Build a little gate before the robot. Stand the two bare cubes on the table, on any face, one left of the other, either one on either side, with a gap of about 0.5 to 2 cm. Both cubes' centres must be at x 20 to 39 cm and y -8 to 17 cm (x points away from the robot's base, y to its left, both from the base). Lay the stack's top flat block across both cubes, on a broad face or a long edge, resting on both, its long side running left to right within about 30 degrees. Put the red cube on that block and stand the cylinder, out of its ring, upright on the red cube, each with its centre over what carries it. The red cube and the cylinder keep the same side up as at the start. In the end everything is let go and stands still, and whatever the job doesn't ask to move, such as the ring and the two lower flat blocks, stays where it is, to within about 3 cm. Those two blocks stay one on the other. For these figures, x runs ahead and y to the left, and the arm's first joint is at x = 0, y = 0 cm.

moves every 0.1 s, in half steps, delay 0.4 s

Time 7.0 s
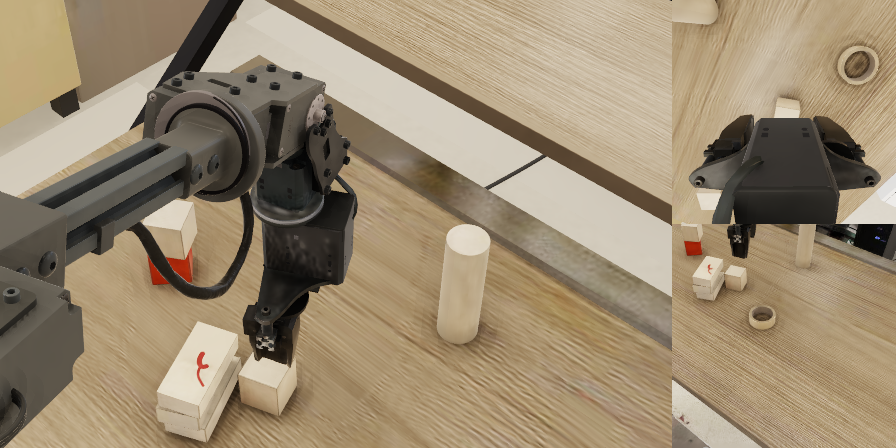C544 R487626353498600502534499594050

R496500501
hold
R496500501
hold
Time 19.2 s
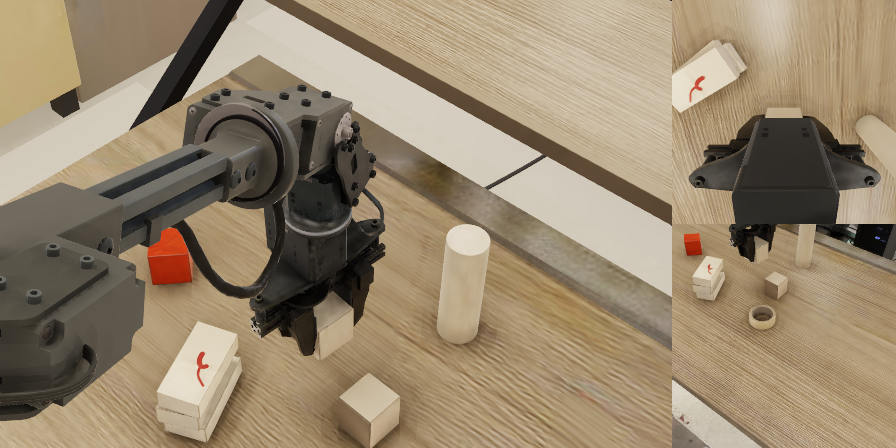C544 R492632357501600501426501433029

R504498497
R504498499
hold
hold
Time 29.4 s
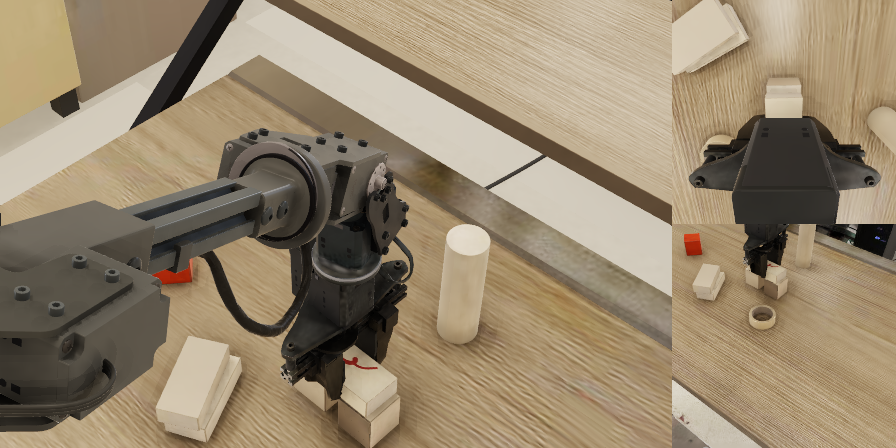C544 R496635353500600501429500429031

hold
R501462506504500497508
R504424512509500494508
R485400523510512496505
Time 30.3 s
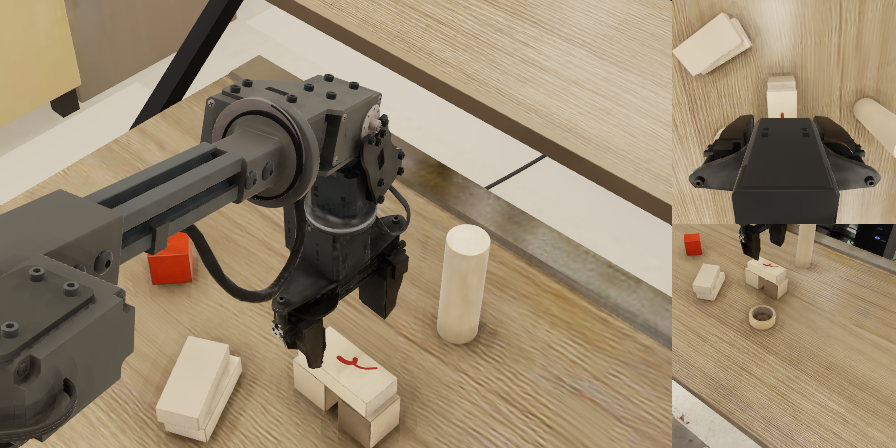C544 R494620356500600502424502435050

R404544582498546502500
R420546567498540500500
R450544540496526501500
R477542518498514500500
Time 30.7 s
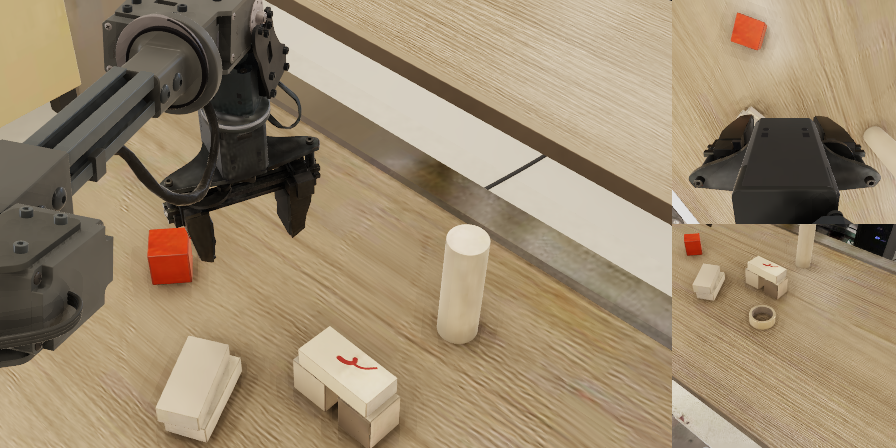C544 R476623374500600502405501468050

R495524505498510500500
R504504501
R504500499
R504498501
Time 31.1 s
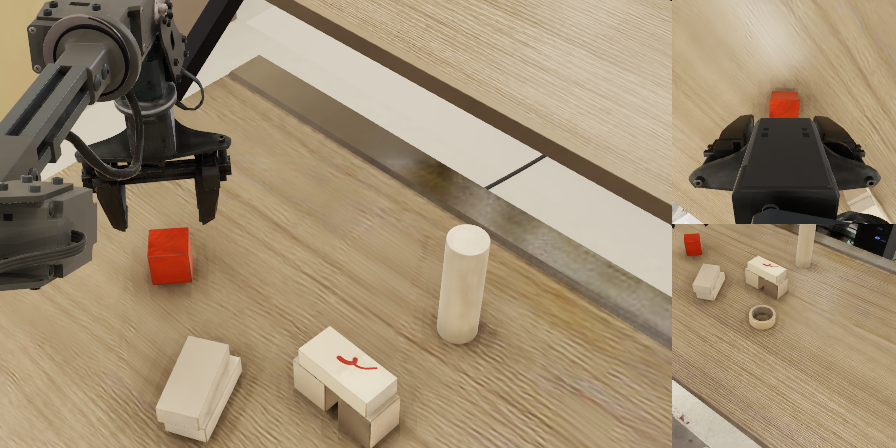C544 R464631383500600500401500488050

R504498501
R504498499
hold
hold
R502518498
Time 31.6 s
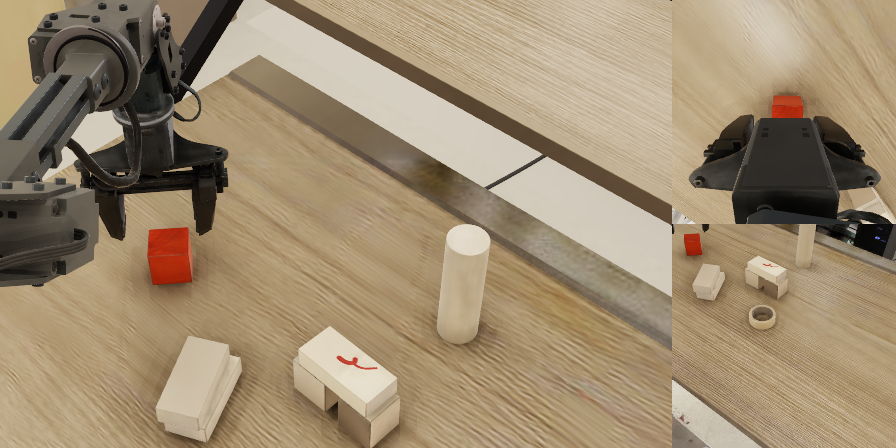C544 R464632384500600500401500489050

R503538495
R504544497
R503548493
R503538495496500501495
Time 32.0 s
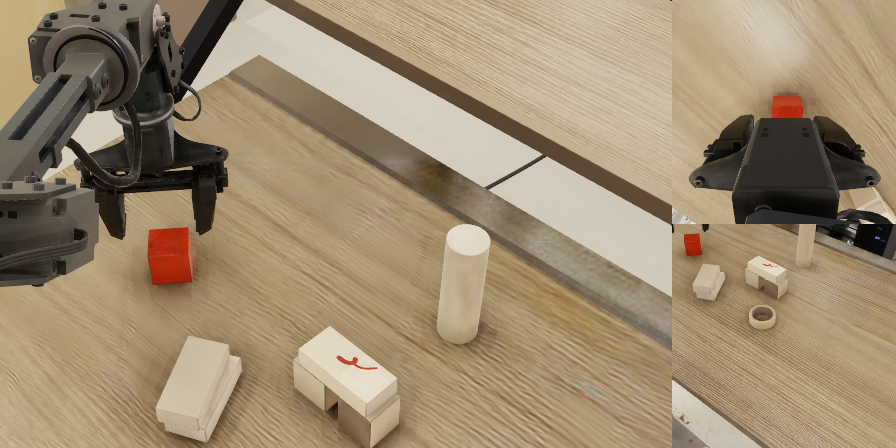C544 R464632384500600501401500490050

R501528496498500500495
R502516498
R500506498
R500504498
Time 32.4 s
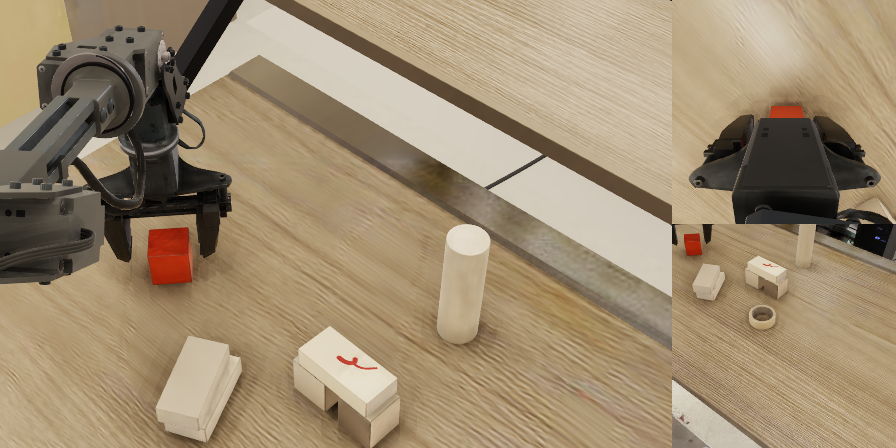C544 R464640384500600501401500490049

hold
R502502498
R500504498
R500502498498500500473
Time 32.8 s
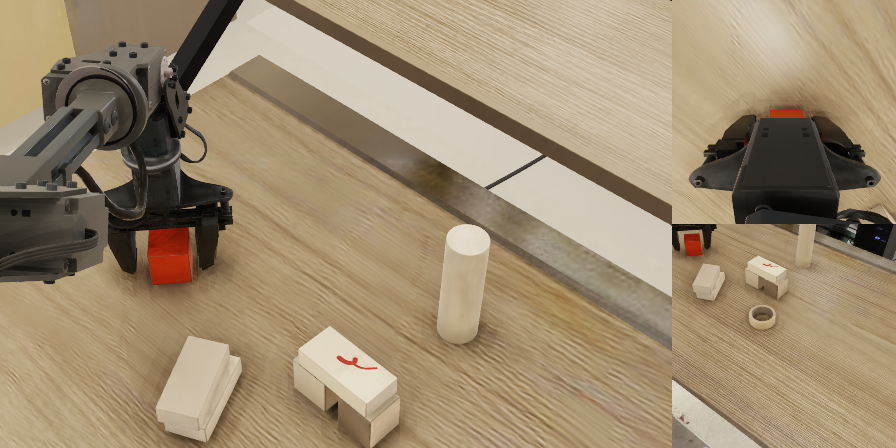C544 R464641384500600501400500490046

R500502498498500500473
R500500500500500500484
R500500500500500500490
R500500500500500500490
R500500500500500500490
R501458506506500499490
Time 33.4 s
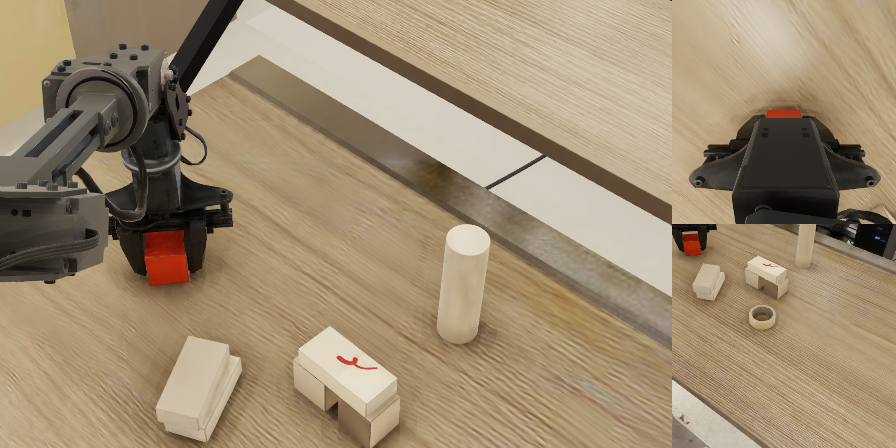C544 R464642384500600501400500490029

R502416512512500498490
R524404484506514499490
R546402456504528499490
R577422427500548502490
R603440411500564502490
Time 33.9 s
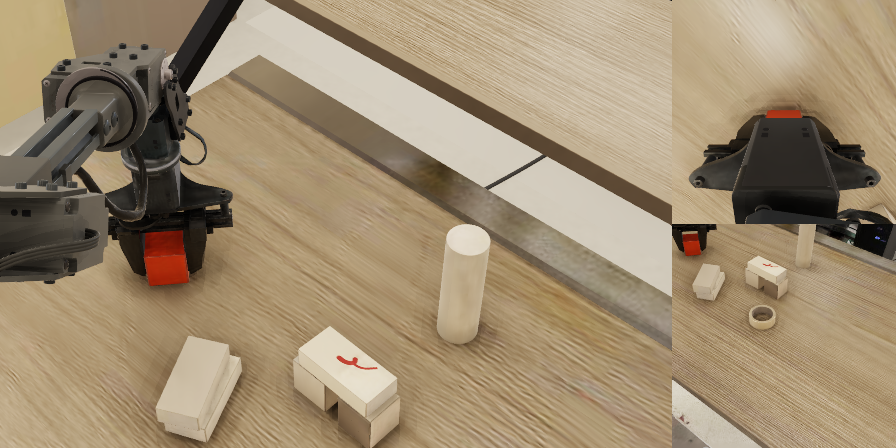C544 R464640383500600500401500490029

R612452403500572502490
R610458403500574502490
R596478418502568500490
R586496430504562499490
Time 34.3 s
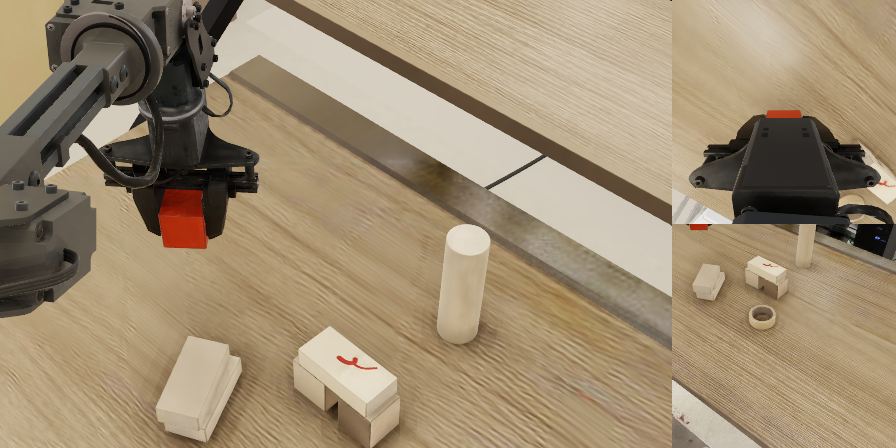C544 R476623372500600501402500519029

R552526455498542502490
R525548480495526505490
R507536493495512505490
R502516498
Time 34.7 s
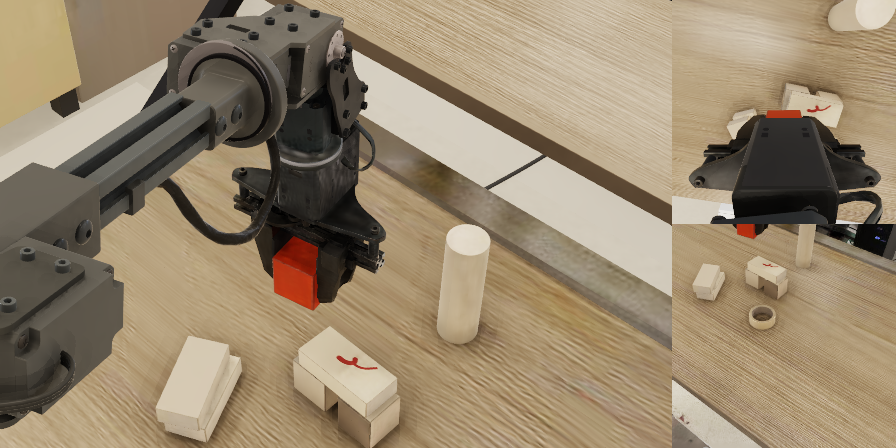C544 R495620355500600499421500561029

hold
hold
hold
R500512500
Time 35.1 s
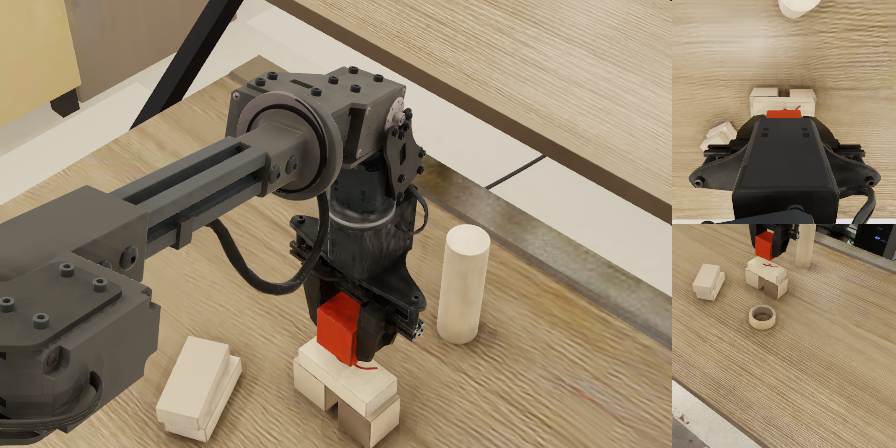C544 R498626352497600497428501570029

R498526500
R498528500
R498524498
R498512498
R500504500
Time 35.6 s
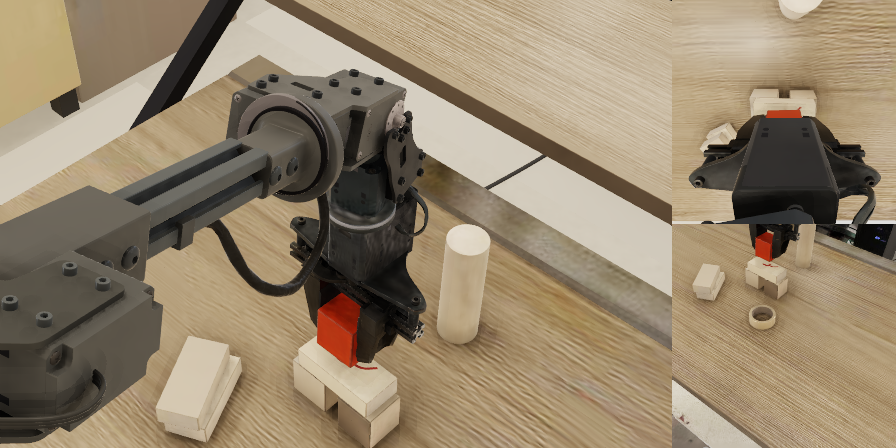C544 R498627353498600497429500570029

hold
hold
hold
R498502502502500500516
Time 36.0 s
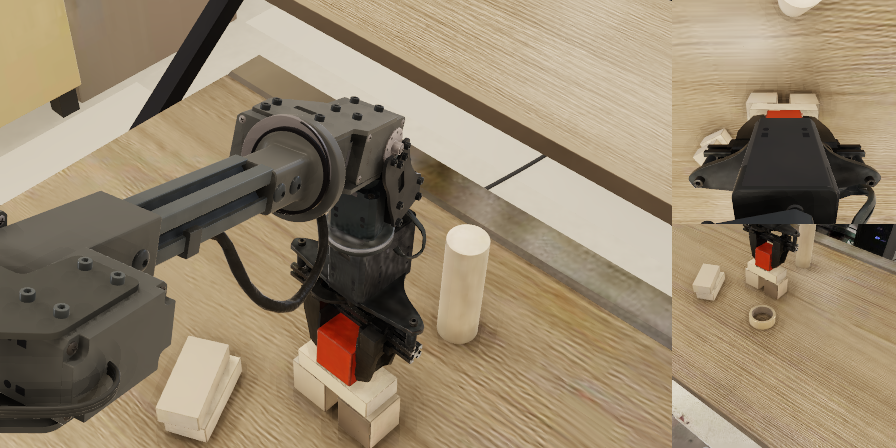C544 R498630352497600497429500570029

R500502500502500500516
R500500498500500500511
hold
hold
hold
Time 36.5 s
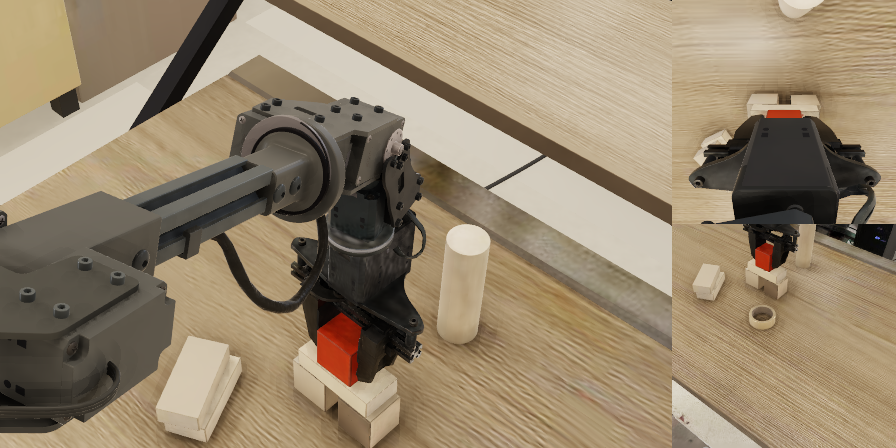C544 R498631352497600497429500570042

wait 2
R503466504504500497508
R504428510509500494508
R512402510509500493505
R523382515509500491500
R557428542507498491500
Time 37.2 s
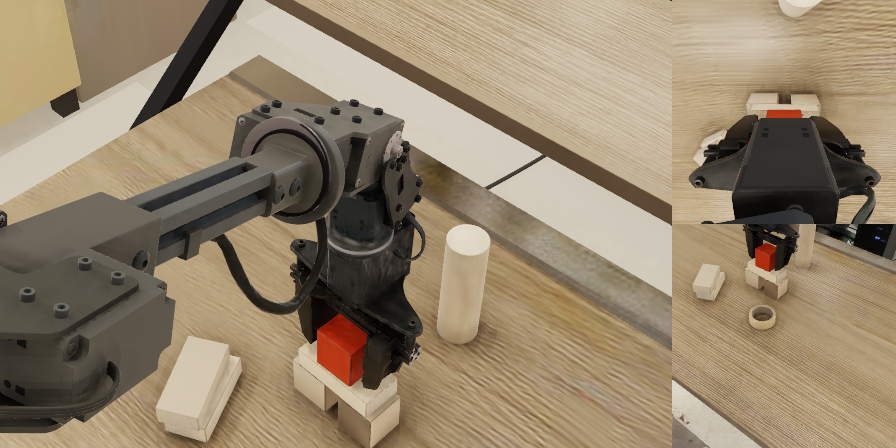C544 R498630352497600497429500570045

R592476568506498489500
R594510568508498487500
R582528558510498486500
R550530533507498491500
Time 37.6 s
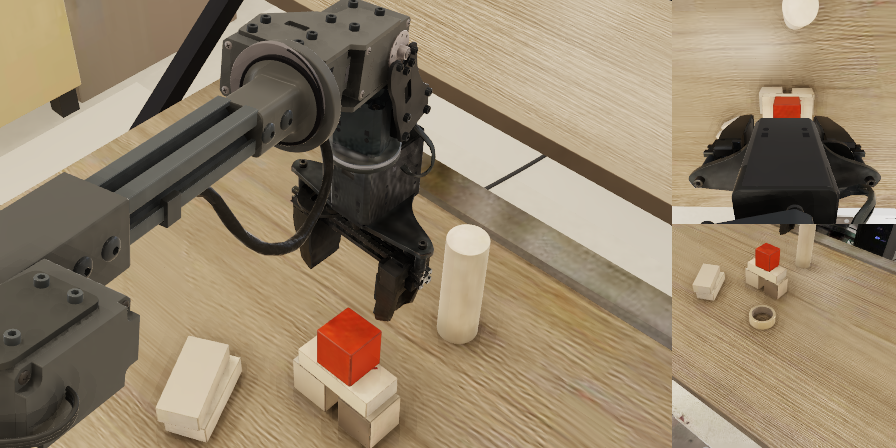C544 R500613356500600503429498570050

R524538510
R508526499
R503510495
R504504497
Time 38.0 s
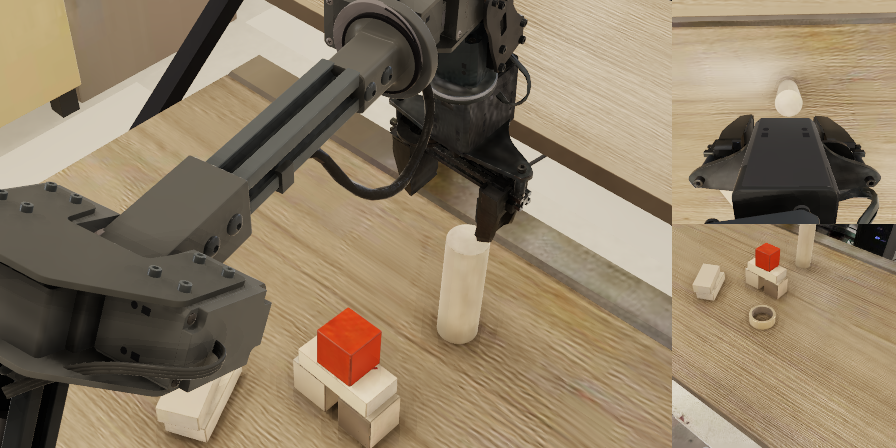C544 R516613368508599510429499570050

R504502497
R504502499
R504502499
R504502497
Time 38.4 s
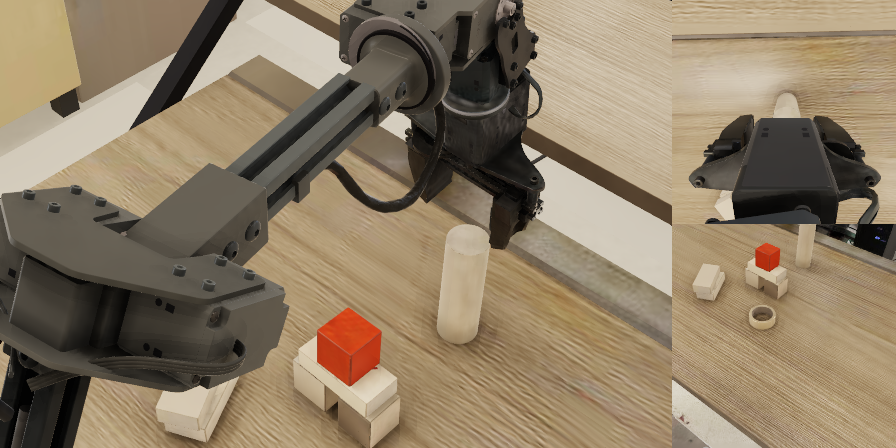C544 R517616369509599511429499570050

hold
hold
hold
hold
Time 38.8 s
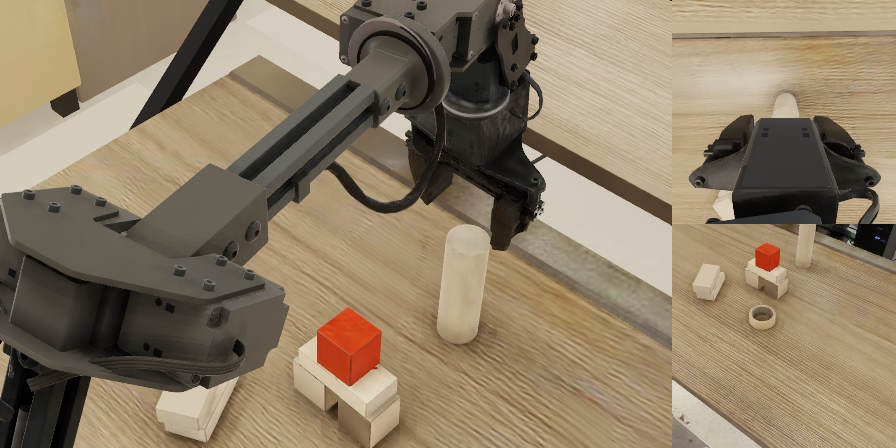C544 R518616369510599511428499570050

hold
R498520500
R498536500
R498544498
R498544500
R498534500498500500495
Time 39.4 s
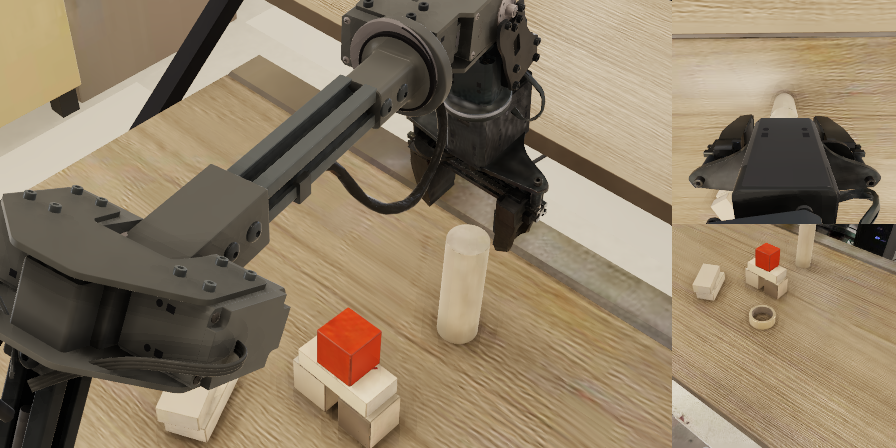C544 R518617369510599511428500570050

R498526500498500500495
R498514500
R496504501
hold
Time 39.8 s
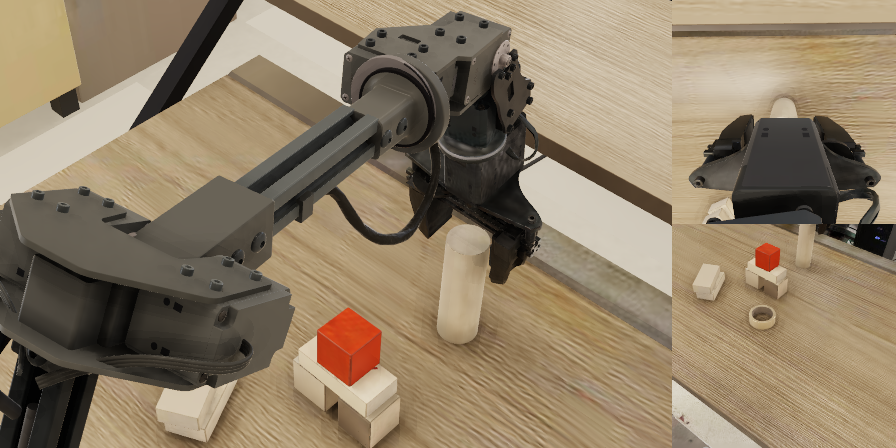C544 R518625369510599510428500570049

hold
R498498502
R498498502
hold
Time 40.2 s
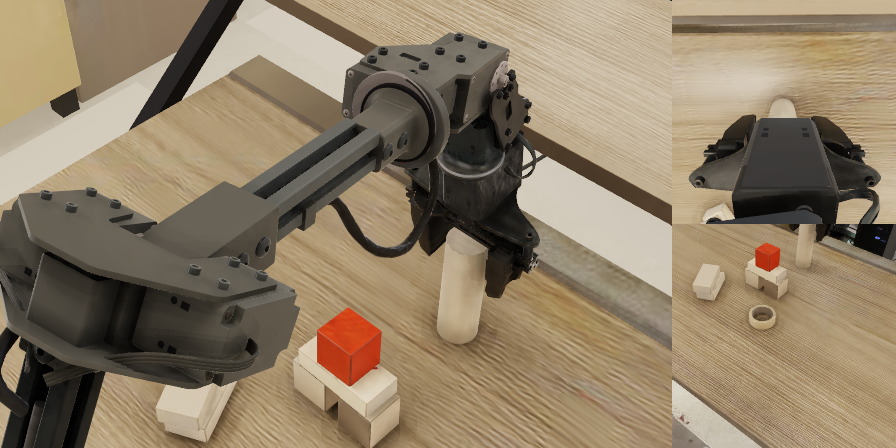C544 R518627368510599510428500570046

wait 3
R498500502500500500473
R498500502500498500473
R500500502500498500484
R500500500500500500491
R500500500500500500491
R500500500500500500491
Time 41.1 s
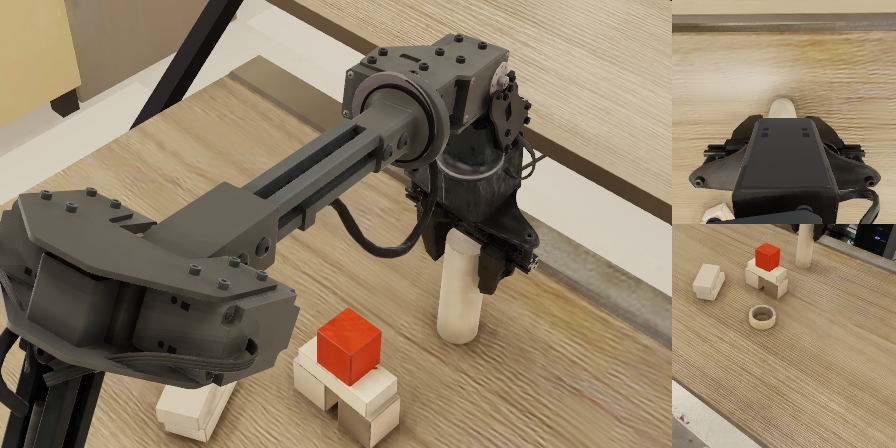C544 R518627368510599510428500570029

R501454504506500497490
R503410504509500494490
R495374497507500495490
R488348490507500495490
R452372465504500497490
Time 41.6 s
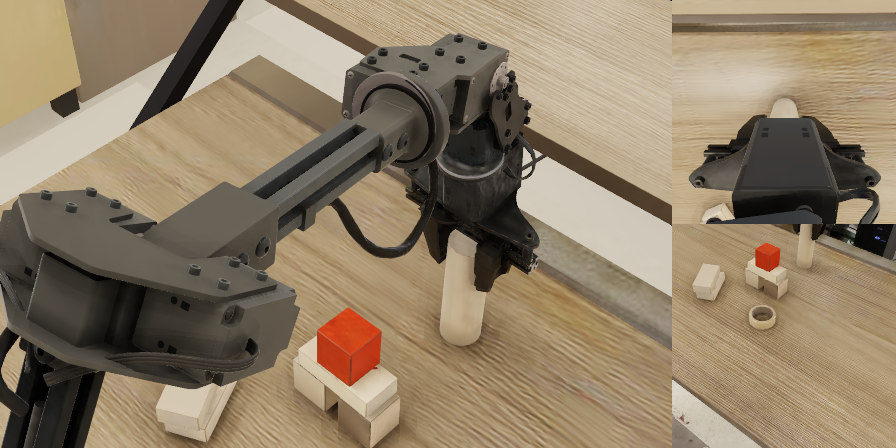C544 R518627368510599510428500570028

R420398444500500500490
R406444432
R405484438
R437518461500498500490
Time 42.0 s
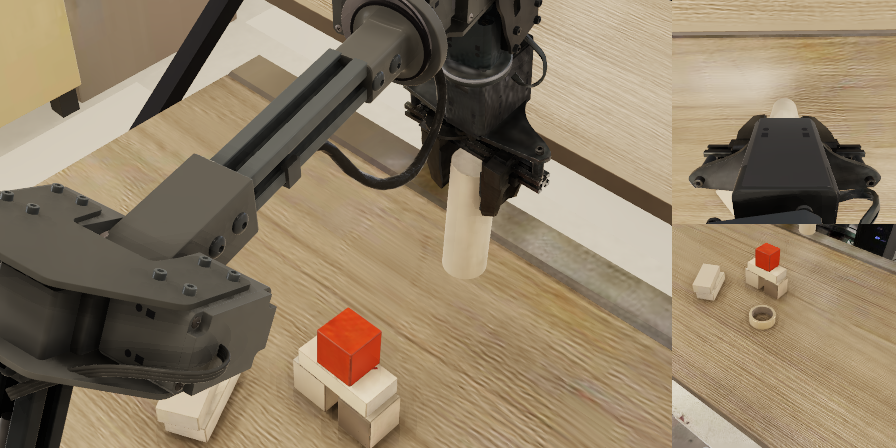C544 R516603366512599512428500570028

R469536483496498503490
R489524496
R494508499
R496496503
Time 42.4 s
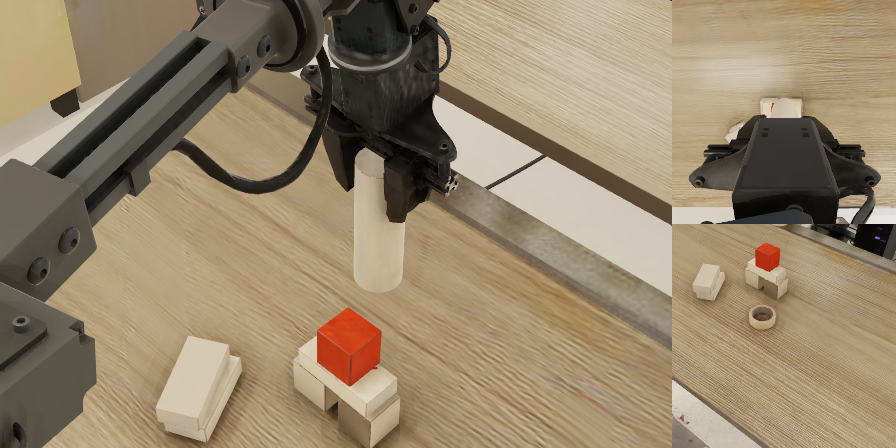C544 R501599355510599509428500570028

R496496503
R496496503
R496498501
hold
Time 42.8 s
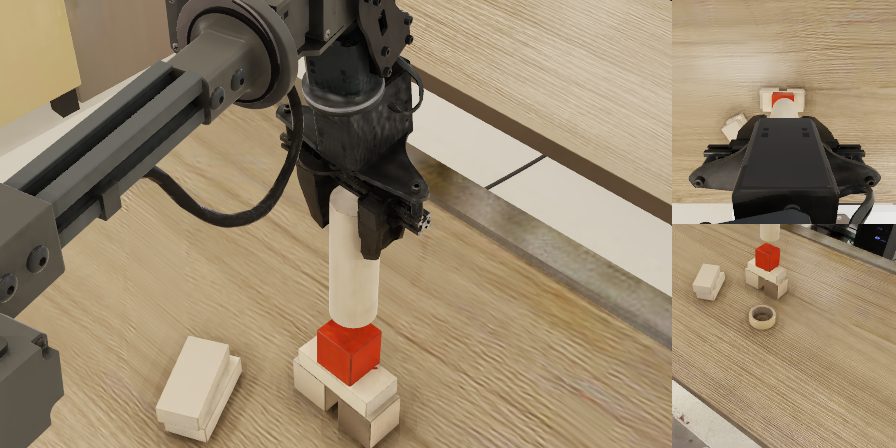C544 R499603353509599508428501569028

R498496502
hold
hold
hold
hold
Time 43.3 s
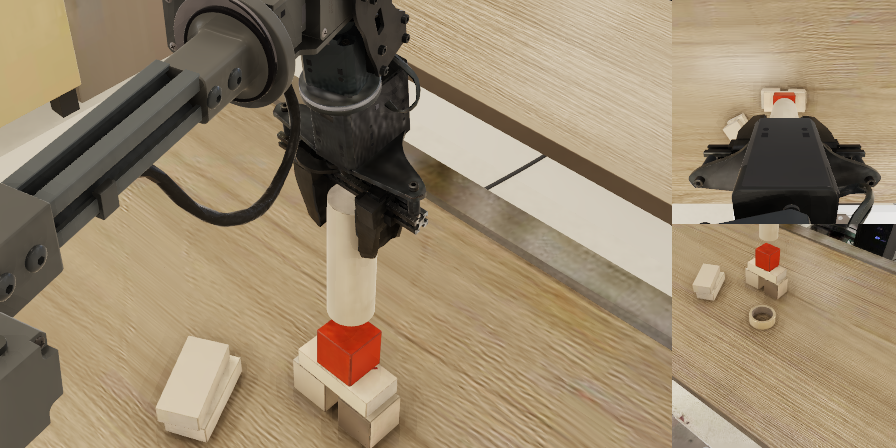C544 R498603353509599508428501570028

R500512500
R500524500498500500490
R500528498
R500526500
R500522498
R498518498
R500512500
R500508500
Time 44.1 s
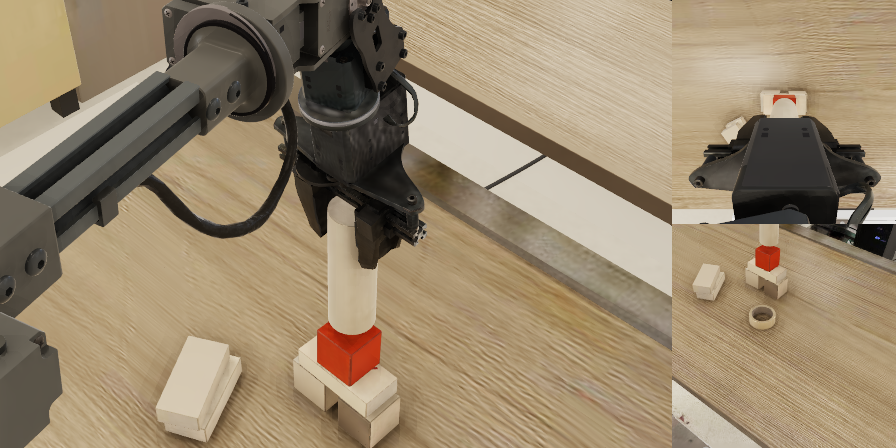C544 R498606353510599508428501570028

R500508500
R500506500
R500506500
R500508500
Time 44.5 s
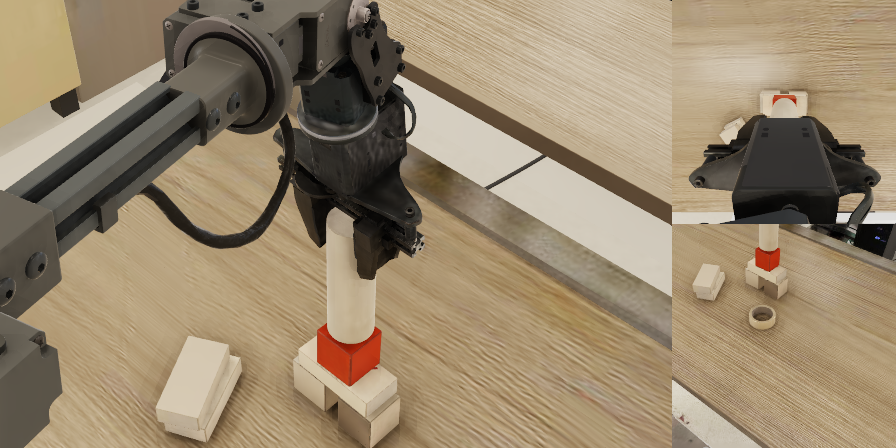C544 R498607353510599508428501570028

R500506500
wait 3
R498502498498500502524
R500500500500500500524
R500500500500500500516
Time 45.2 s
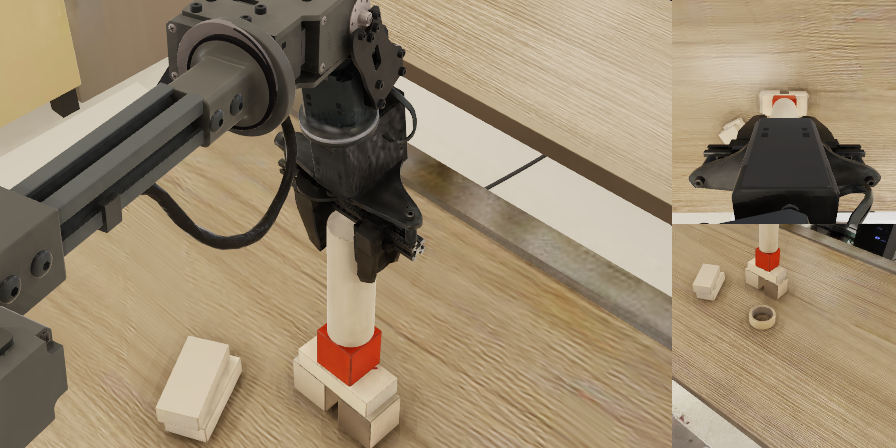C544 R498608353509599508428501570028

hold
hold
hold
hold
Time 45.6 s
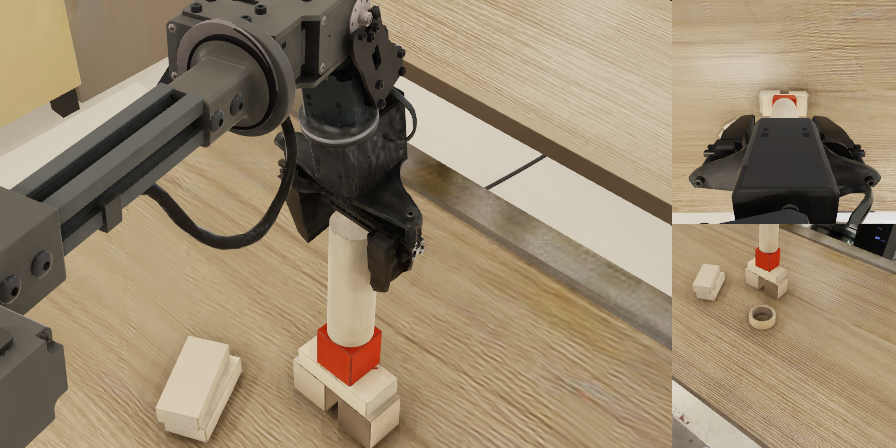C544 R498608353509599508428501570050

R500478498
R498456498
R500430498
R500410500504496497500
R497408494506498497500
R492416485
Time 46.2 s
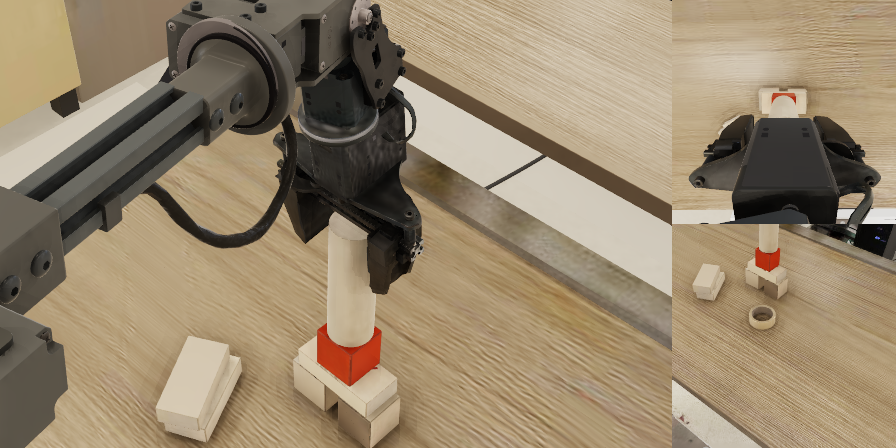C544 R498606353508600506428502570050

R489450480
R488480478
R494494485
R497496492
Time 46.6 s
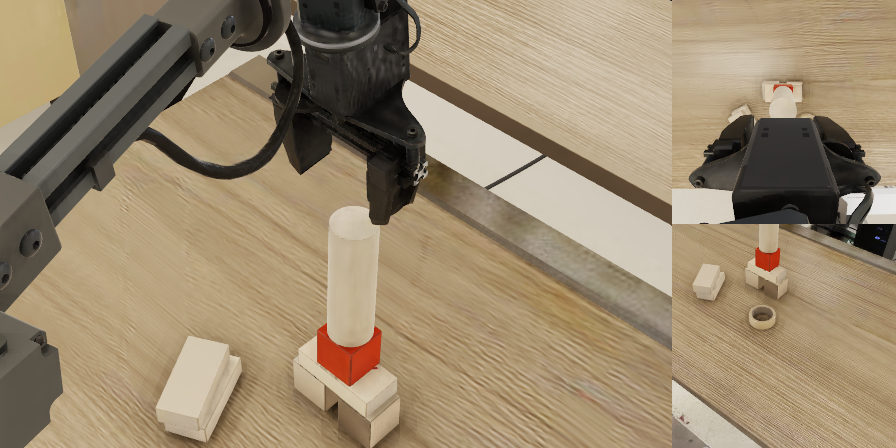C544 R497591352508600506429502570050

R500496498
R500496498
R500496498
R500496498
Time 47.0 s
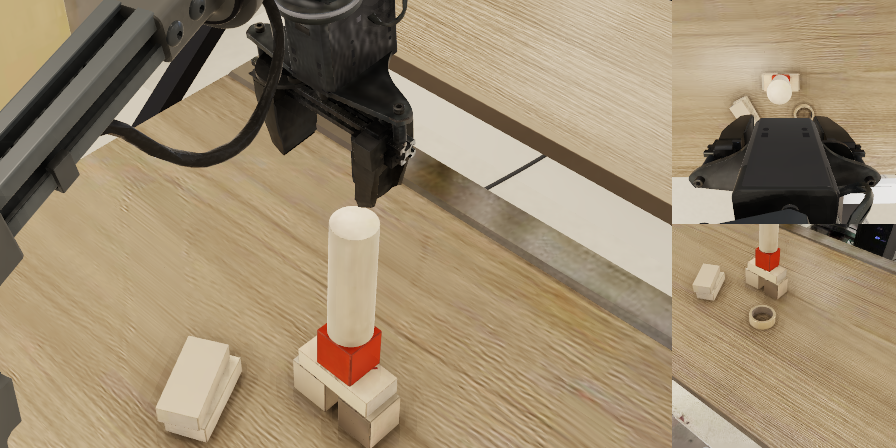C544 R496588349508599507429501570050

R500496498
hold
hold
hold
hold
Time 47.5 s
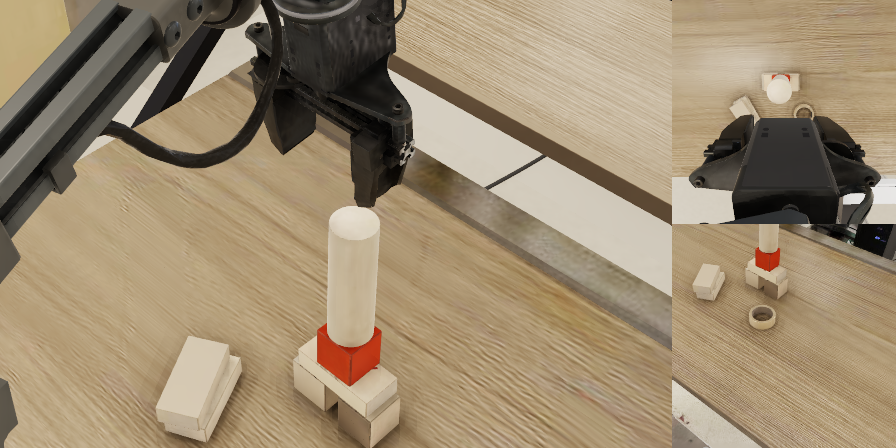C544 R496587349509599507429501570050

hold
hold
hold
hold
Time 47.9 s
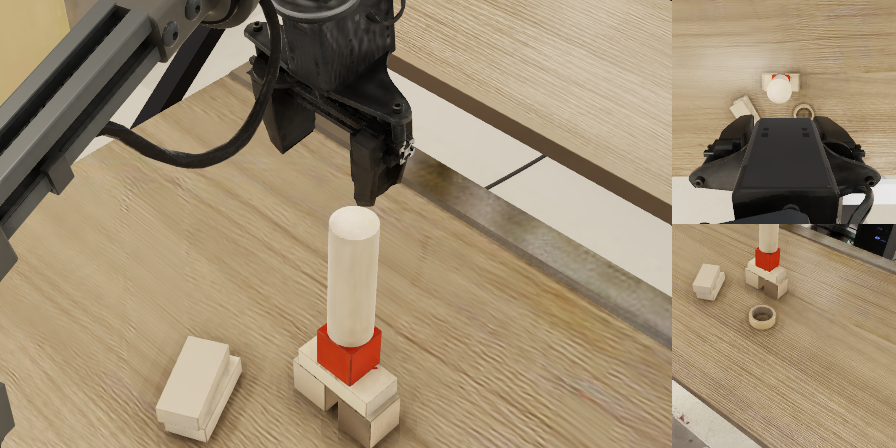C544 R496587349509599507429501570050

hold
hold
hold
hold
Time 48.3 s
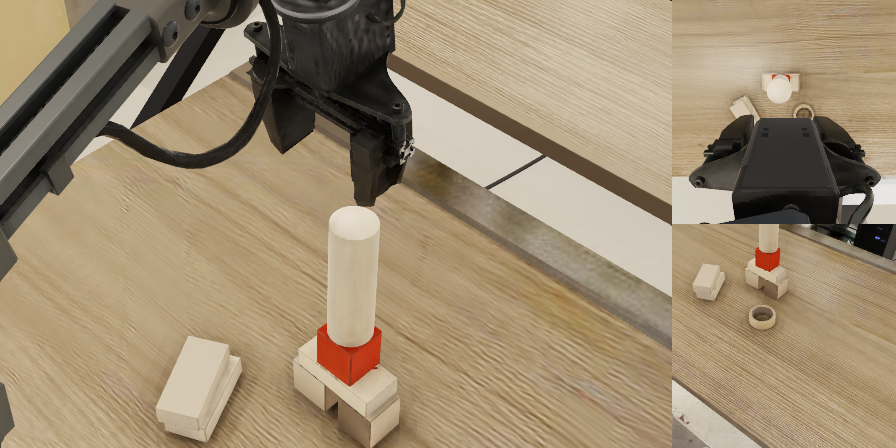C544 R496587349509599507428501570050

hold
hold
hold
hold
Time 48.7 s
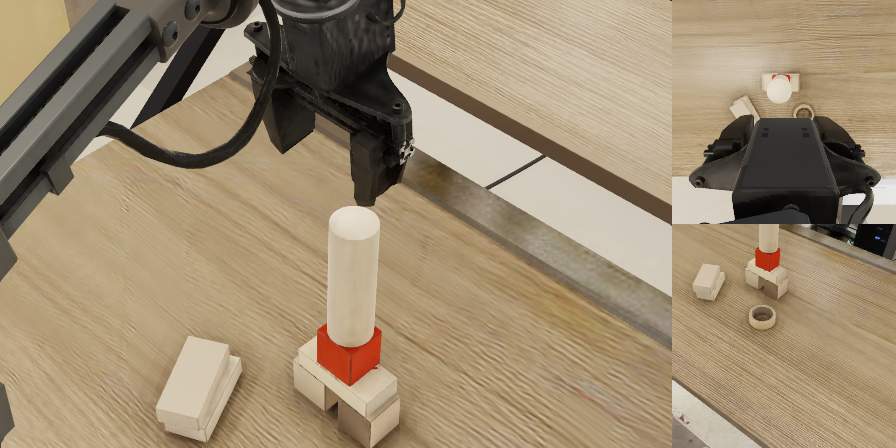C544 R496587349509599507428501570050

done
